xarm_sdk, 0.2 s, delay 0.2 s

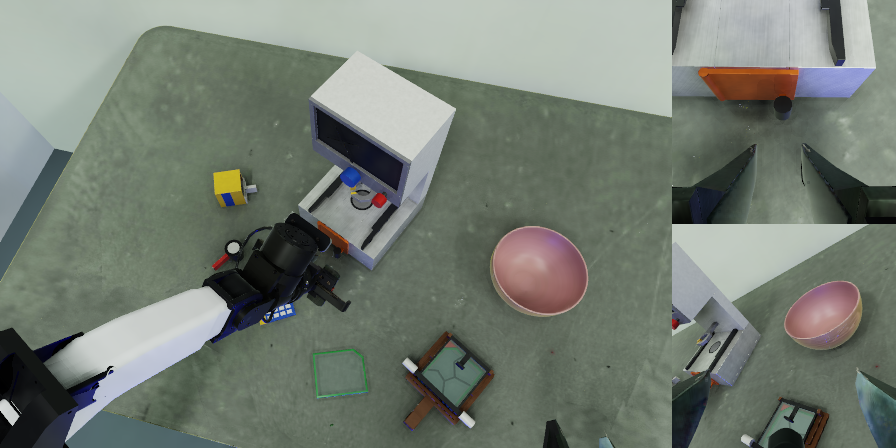R 229 -252 200, 93 23 -30, 3 -84 -54, 88. L 409 98 50, 55 -24 -80, -40 -91 0, 27. Camera 159 7 787, 40 10 -91, 24 -97 -1
right.set_servo_cartesian([228.7, -251.8, 199.7, -118.9, -52.1, -52.7])
right.set_gripper_position(850)
left.set_servo_cartesian([409.4, 98.4, 50.0, -179.9, -37.0, -23.9])
left.set_gripper_position(264)

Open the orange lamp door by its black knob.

right.set_servo_cartesian([228.7, -251.9, 199.7, -118.9, -52.1, -52.8])
left.set_servo_cartesian([416.4, 94.0, 59.8, -179.5, -39.6, -24.3])
left.set_gripper_position(254)
